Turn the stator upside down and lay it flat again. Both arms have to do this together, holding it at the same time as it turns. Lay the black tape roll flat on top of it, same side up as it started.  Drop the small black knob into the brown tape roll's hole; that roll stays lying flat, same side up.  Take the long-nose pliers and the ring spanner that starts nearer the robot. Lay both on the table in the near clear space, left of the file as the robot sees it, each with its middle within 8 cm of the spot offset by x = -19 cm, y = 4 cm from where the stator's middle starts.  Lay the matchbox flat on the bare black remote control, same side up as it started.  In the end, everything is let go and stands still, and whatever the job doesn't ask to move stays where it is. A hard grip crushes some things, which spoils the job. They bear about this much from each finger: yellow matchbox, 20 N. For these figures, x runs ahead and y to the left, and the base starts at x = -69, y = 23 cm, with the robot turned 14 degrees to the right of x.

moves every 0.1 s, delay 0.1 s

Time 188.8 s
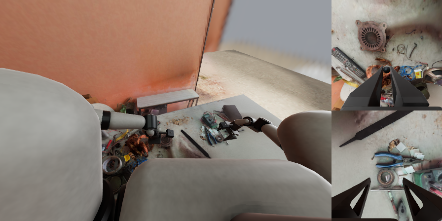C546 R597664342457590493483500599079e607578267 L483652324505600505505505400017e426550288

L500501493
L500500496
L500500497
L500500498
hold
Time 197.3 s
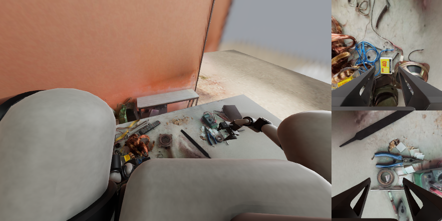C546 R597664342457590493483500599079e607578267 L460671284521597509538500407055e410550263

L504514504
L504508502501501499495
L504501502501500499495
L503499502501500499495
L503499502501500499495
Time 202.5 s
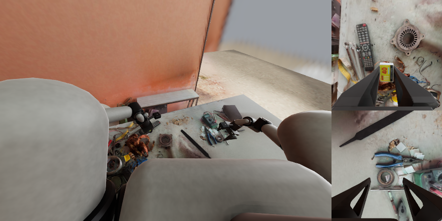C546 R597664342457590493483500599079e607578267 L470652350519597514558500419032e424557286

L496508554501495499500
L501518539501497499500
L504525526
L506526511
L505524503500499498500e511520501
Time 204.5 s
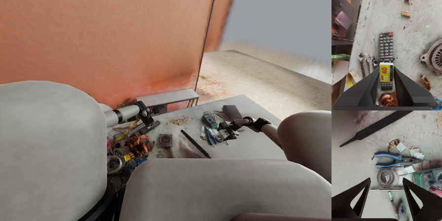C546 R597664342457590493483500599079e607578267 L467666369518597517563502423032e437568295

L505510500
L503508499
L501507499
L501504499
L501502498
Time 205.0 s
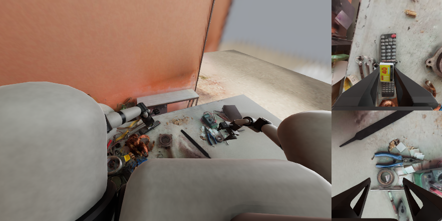C546 R597664342457590493483500599079e607578267 L468670370518597517564501423032e440571296

L501500498
hold
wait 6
L500499500500499500513
L501499500500499500513
L501499500500500500508
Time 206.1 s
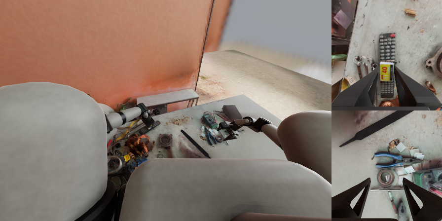C546 R597664342457590493483500599079e607578267 L469670369518597516564501423043e440571295

L501498500
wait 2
L501489500
L500479500
L488468497500499500478
L475465492500499500478
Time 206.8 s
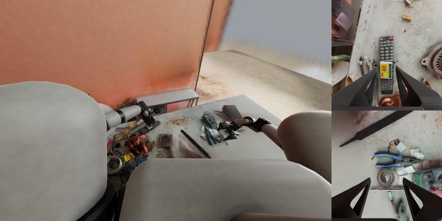C546 R597664342457590493483500599079e607578267 L469663369519597517563501422033e436567294

L454481484499500501489
L440498478499501501500
L442511475
L449517475498500500500
L469522484
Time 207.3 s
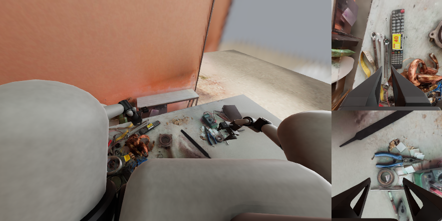C546 R597664342457590493483500599079e607578267 L446659362519597518562502421021e424560287

L481527489
L492518494
L502506499
L501498503
L499497503
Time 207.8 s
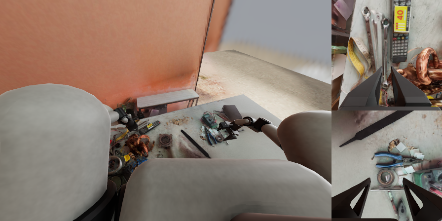C546 R597664342457590493483500599079e607578267 L441668358519597515562500421021e424563285

L498497503
L498497503
L499498502
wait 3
L498505499499501500500
L496511498
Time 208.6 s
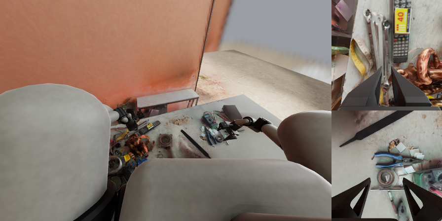C546 R597664342457590493483500599079e607578267 L441668359519597516561501421021e424563285

L497513498
L501513497
L502511497499501499500
L502506498
L500506498
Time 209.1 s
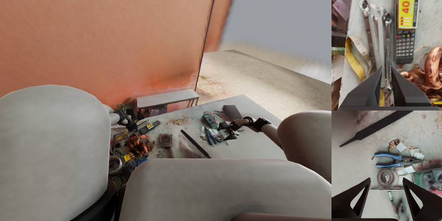C546 R597664342457590493483500599079e607578267 L440672359519597515560501420021e426566286

L500507499
L501509498
L502508497
L502505498
L501502499
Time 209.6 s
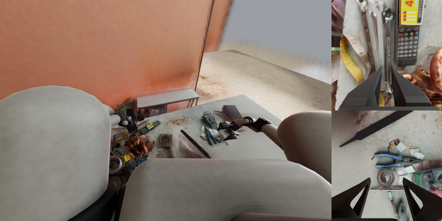C546 R597664342457590493483500599079e607578267 L439675359519597515560501420021e427568286

hold
L501501498
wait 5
L501498500
L501498500
L500498500500500500479
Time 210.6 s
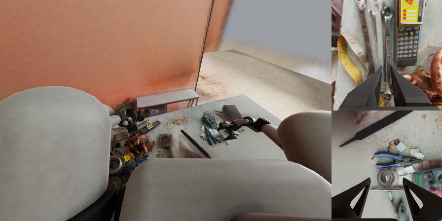C546 R597664342457590493483500599079e607578267 L440676359519597515560500420021e427568286

L500498500500500500479
L500498500500500500491
L500498500500500500491
L501498500500500500491
hold
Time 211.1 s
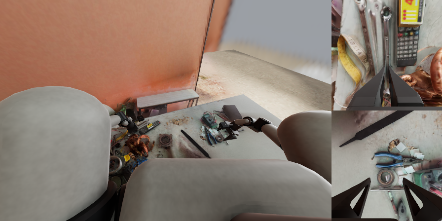C546 R597664342457590493483500599079e607578267 L440676359519597515560500420009e427568286

hold
L499495500
L499491500
L498482501
L497473502
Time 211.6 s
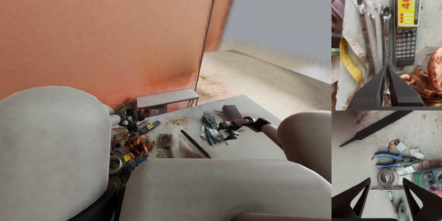C546 R597664342457590493483500599079e607578267 L440673358519597515559501419010e425566286

L498463504
L496457504
L496459503
L496463502
L498480499
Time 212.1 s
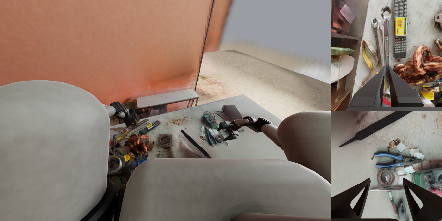C546 R597664342457590493483500599079e607578267 L439655361518597516559502419010e421556284

L499493498
L501500496
L502501496
L501501496
L500500498
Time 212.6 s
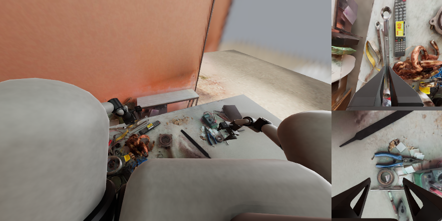C546 R597664342457590493483500599079e607578267 L439653361519597516559502419010e420553283

hold
hold
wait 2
L506498493500502500491
L512498486500504500491
L523496476500508500491
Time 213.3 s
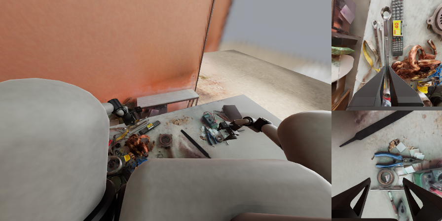C546 R597664342457590493483500599079e607578267 L440653358520597514558500419010e419553282

L530494472501510500491
L535492465501512500491
L537491463502514500491
L538491462502514500491
L537491463503514501491
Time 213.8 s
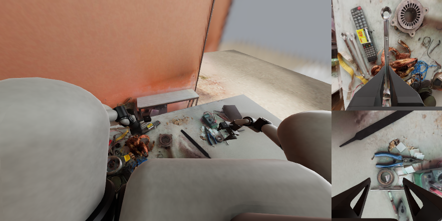C546 R597664342457590493483500599079e607578267 L460652336524597507539497408010e416548277

L536493464503515501491
L536494466504516501491
L536497467504516501491
L538499466504516501491
L541503466504516501491e505517504
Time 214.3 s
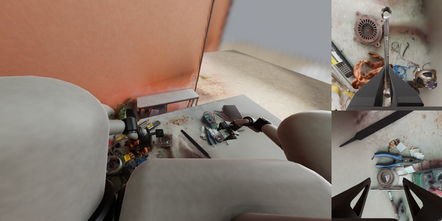C546 R597664342457590493483500599079e607578267 L478652313524597501515497401010e416548276

L545504466504516499491e508522506
L545509463503516499491
L543511462503516499491
L543513469504515498491
L541516473504513498491
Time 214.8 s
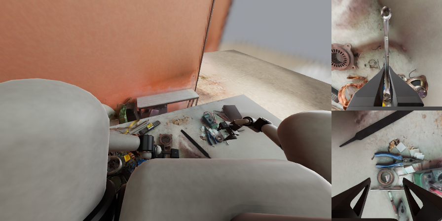C546 R597664342457590493483500599079e607578267 L498658292524597495490497401010e421559279

L528523484504509499491
L517528492504506499491
L509527501504503499491
L508525504503502498491
L508517506503502498491
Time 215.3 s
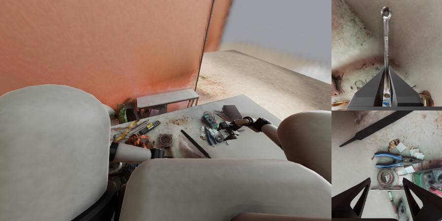C546 R597664342457590493483500599079e607578267 L504672284523597492482496402010e428570281

L507510508504502498491
L508502510504502498491
L506499511504501498491
L505498510504501499491
L505498510504501499491
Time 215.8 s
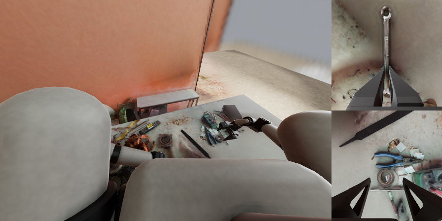C546 R597664342457590493483500599079e607578267 L504675284523597492482496402010e429573281

L505498509504501499491
L505497509504501498491
L503498507503501499491
L502498504
L501498503
L501499502
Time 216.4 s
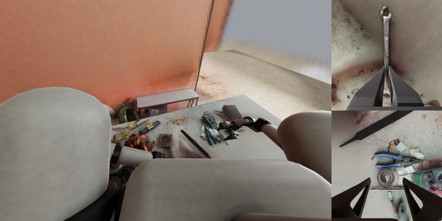C546 R597664342457590493483500599079e607578267 L505675286524597495481499402010e430574281

L501499501
hold
hold
hold
R501506499 L500499500500500500519
R502513498499501499500 L500499500500500500519
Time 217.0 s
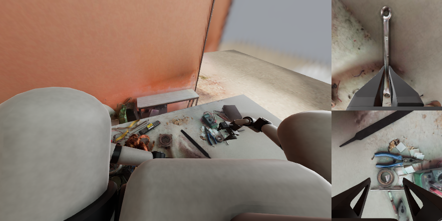C546 R597664342457590493483500599079e606579268 L505675286524597495481500402012e430574281

R501518498 L500499500500500500515
R499518501
R499516503 L500492500
R498513504 L500486500
R498506504502500500495 L499470499
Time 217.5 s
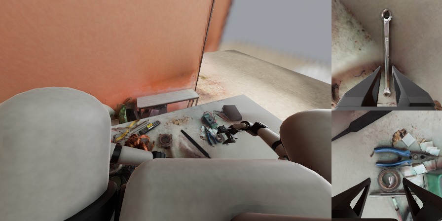C546 R598674340458590491484502599079e602583271 L507673287526597496480501402027e428570280

R499500503501500500495 L493461497499499500500
R500498502501500500490 L475460494498496496500
R500498502501500500490 L456466489495494493500
R501498501500500500490 L437481489495492492500
R501498501500500500490 L434490490496490491500
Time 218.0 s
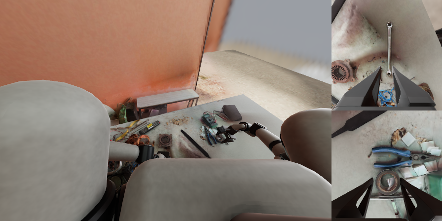C546 R598675341457590492485501599064e601583272 L498656289535594499483506402027e418556275

R501498502501500500490 L433494489496490491500
R501499501500500500490 L431496489496490491500
R500494500500500500490 L433494492496490490500
R499488500500500500495 L434494494496491489500
R500476499500500500495 L444494494496490490500
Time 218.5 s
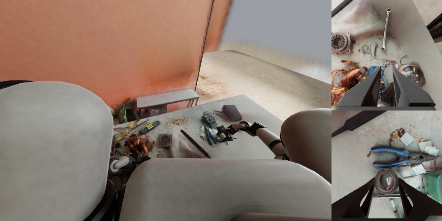C546 R597672343457590494484499599056e603582270 L465652286556583502497504400027e409535257

R502469496499500500495 L451495492496491492500
R503466495498499499505 L467495493497493493500
R503466494 L475497497498494495500
R501480495 L489497498498495497500
R501496494 L495499499498496499500
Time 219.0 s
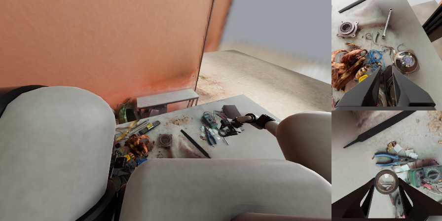C546 R598655344459591494483498599056e610574265 L448650283564577504505502400027e408533254

R499504494 L499498500498497499500
R498503495 L500498500498497499500
R499502496 L500498501499497499500
R499502496 L500498501499497499500
R499501497
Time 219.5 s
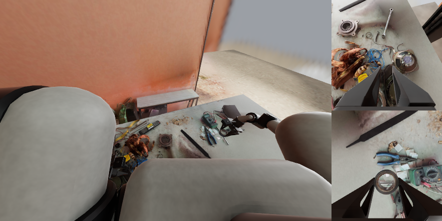C546 R598656343459591493483500599056e611573264 L449650283564577505506501400027e408533254

R499501498
hold
hold
hold
R492499500500501501500
R484499499
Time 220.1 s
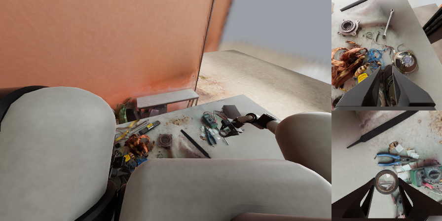C546 R598656342458591493484501599056e611573264 L449650284564576505507501400027e408533254

R468498499501501500500
R460497500501503500500
R451496500501503500500
R446498499501503500500
R442497499502503501500
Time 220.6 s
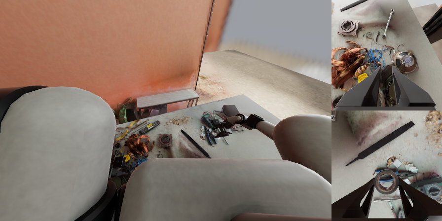C546 R576657341457590494490502600056e611575262 L449650284564576505507501400027e408533254

R443497500502503500500
R441497501502503500500
R439495503502503501500
R440493504503503501500
R440491506504503500500
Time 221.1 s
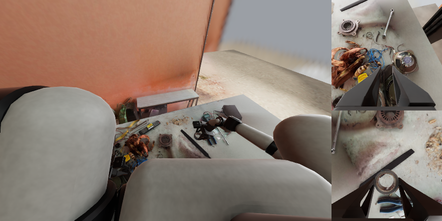C546 R547658338457590496498504600056e605582263 L449650284564576505507501400027e408533254

R440492506503503500500
R439491507503504501500
R439490508504504501500
R438490507504503501500
R440492507503504501500
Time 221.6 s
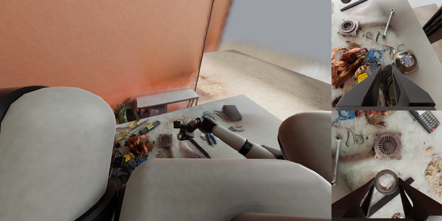C546 R517658337457590499504503600056e592592269 L449650284564576505507501400027e408533254

R443494507503505501500
R454503507503503501500
R464512507503502501500
R482520507503502499500
R491523503
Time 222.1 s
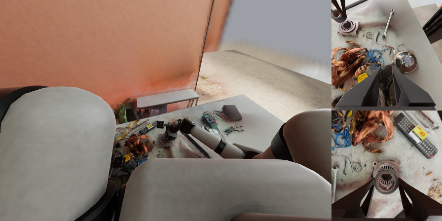C546 R497663339456590503510501600056e577598275 L449650284564576505507501400027e408533254

R496516502
R499510503
R498501506
R499497506
R501497506
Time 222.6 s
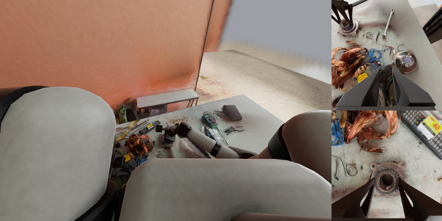C546 R496669337457590502509502600056e574600274 L449650284564576505507501400027e408533254

R501497506
R501497506
R501497506
R501497504
R500498503
R500498502
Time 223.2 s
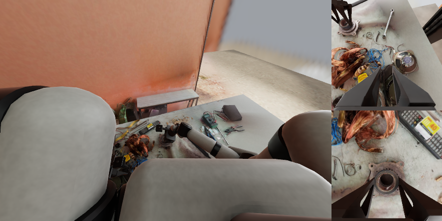C546 R496669338457590504509500600056e574600274 L449650284564576505507501400027e408533254

R500498501
hold
hold
R500499500500500500516
R500499500500500500516
R500499500500500500511
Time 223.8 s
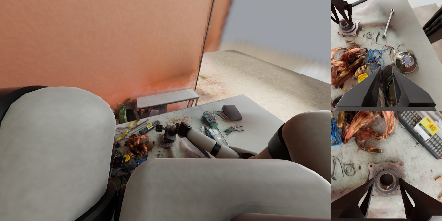C546 R496669339457590504509500600070e574600274 L449650284564576505507501400027e408533254

hold
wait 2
R500490500
R500481500
R505466501499502501495
R512459500499504500495
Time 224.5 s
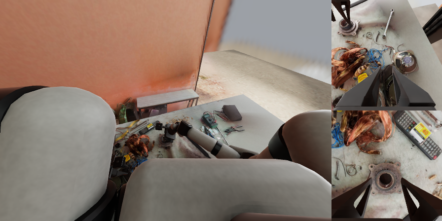C546 R497662340457590506511499599069e576599273 L449650284564576505507501400027e408533254

R532470502499513499500
R548486504498520499500
R560500503497524499500
R558505499497524499500
R553503499497523500500
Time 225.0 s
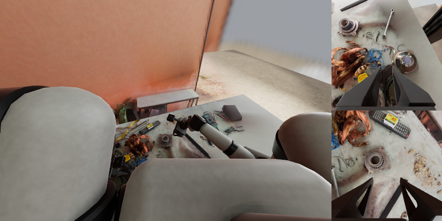C546 R520652344462590520544499590066e584599267 L449650284564576505507501400027e408533254

R552502500497523500500
R554502501497523500500
R553502501497524500500
R552502501498524500500
R550501502498523501500
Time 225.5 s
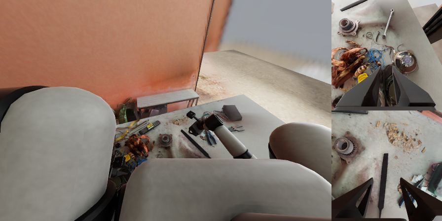C546 R550652348476592532578498562066e586603257 L449650284564576505507501400027e408533254

R548501502498523502500
R550500504498524501500
R547504504498523501500
R545508504498522501500
R531520501498516502500
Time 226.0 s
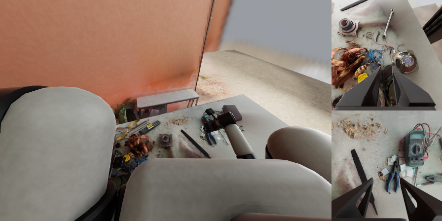C546 R575652351490592539596498529066e581607254 L449650284564576505507501400027e408533254

R517529500499510502500
R504530499499504502500
R499526498
R498513500
R498504499
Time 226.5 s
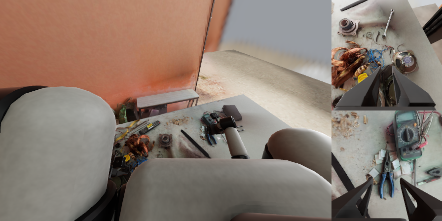C546 R582664351494592538599500516066e573611254 L449650284564576505507501400027e408533254

hold
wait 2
R500506502500501500500
R501512504500502500500
R500518503
R500517503
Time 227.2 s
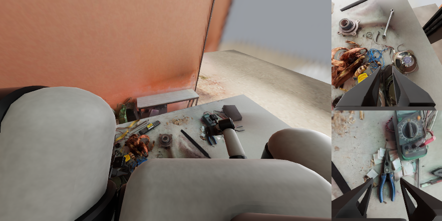C546 R583669351494592538599500514066e571611254 L449650284564576505507501400027e408533254

R500515502
R500514501
R500508501500500500460
R499502500500500500460
R500498501501500500460
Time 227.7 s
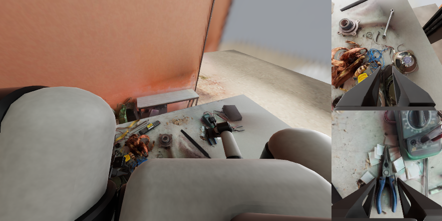C546 R583675352495592538599500514039e569612255 L449650284564576505507501400027e408533254

R500498501501500500462
R500498501500500500462
R500498501500500500462
R500495501
R500492500
R499482501
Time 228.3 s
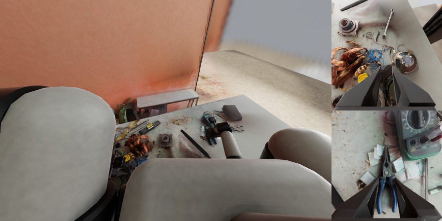C546 R583674352495592538599500514039e570612255 L449650284564576505507501400027e408533254

R499476501
R498471501
R496469502
R497479504
R498490504
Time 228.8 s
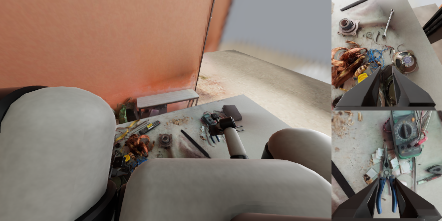C546 R584663352496592538599499513039e573611254 L449650284564576505507501400027e408533254

R496498501
R496498500
R496498500
R496498500
R497498501
R498498501
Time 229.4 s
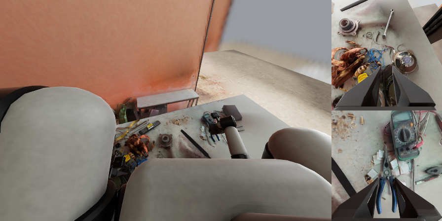C546 R583663352495592538599499514039e574610255 L449650284564576505507501400027e408533254

hold
hold
R500498501
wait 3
R491499498500496500490
R482499496499491500490
R467500490498483499490
R459501485498478498490
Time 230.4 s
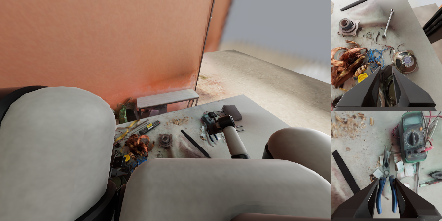C546 R575662351491593536596499527039e577609254 L449650284564576505507501400027e408533254

R453500481498476499490
R455501478498476498490
R455501474498476498490
R457499474499476499490
R461497473501477499490
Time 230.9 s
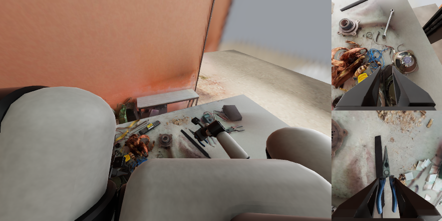C546 R549663338477594525576501566039e587604251 L449650284564576505507501400027e408533254

R462498470501478499490
R464499465501480500490
R467498466502481500490
R469498464503482500490
R469499461502483500490
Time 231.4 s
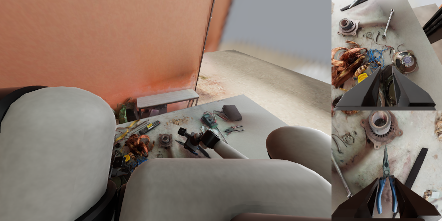C546 R527663318467593514546503589039e594598250 L449650284564576505507501400027e408533254

R472500463503484500490
R471501465503484501490
R479510475503488501490
R486519484503492500490
R496526494502496498490e496501503
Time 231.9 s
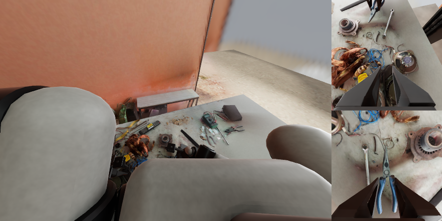C546 R515666302463592508523500597039e596595249 L449650284564576505507501400027e408533254

R495525495e495502503
R498516503
R499510505
R499505504
R499502503
